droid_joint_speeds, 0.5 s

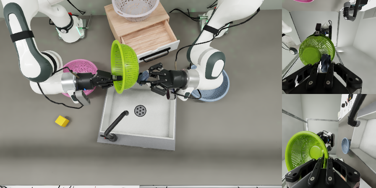R joints 24 17 -8 -113 98 100 -43, 538 -91 377, -8 100 -5, 5 -4 -100, 12. L joints -17 23 -10 -109 -124 101 -37, 572 11 449, 11 -94 33, 99 11 0, 30. Camera 843 23 1026, -34 -3 -94, 1 100 -4

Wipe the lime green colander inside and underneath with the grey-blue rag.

[0.00, 0.00, 0.00, 0.00, 0.00, 0.00, 0.00, 1.00, 0.04, 0.13, -0.01, -0.23, -0.09, -0.40, 0.30, 1.00]
